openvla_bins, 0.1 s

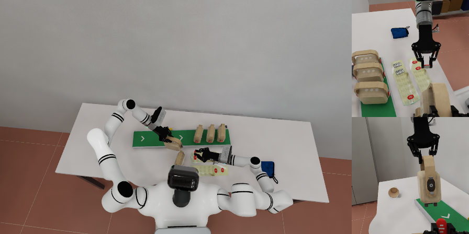R 124 213 1215, -89 -12 45, 37 -77 52, 17. L -31 124 1170, 63 55 55, -32 83 -46, 22. Camera 1398, -2 -49 -87

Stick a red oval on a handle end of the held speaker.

126 126 127 132 126 129 41 128 128 128 128 128 128 0
